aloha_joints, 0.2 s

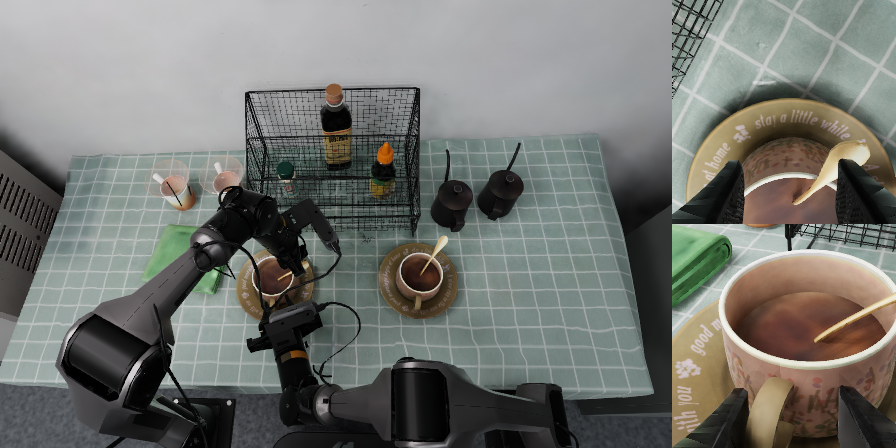R joints 86 131 -72 87 -59 -39, 217 150 53, 86 29 -42, 32 -95 0, 36. L joints -27 98 -70 -9 56 38, 303 110 128, 10 -14 -98, -88 -48 -2, 37. Camera 0 -2 873, 43 3 -90, -2 -100 -5
[-0.467, 1.719, -1.226, -0.153, 0.985, 0.668, 0.37, 1.497, 2.280, -1.258, 1.516, -1.029, -0.688, 0.36]

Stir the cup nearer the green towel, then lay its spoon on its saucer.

[-0.467, 1.719, -1.226, -0.153, 0.986, 0.668, 0.36, 1.503, 2.279, -1.258, 1.533, -1.038, -0.698, 0.00]
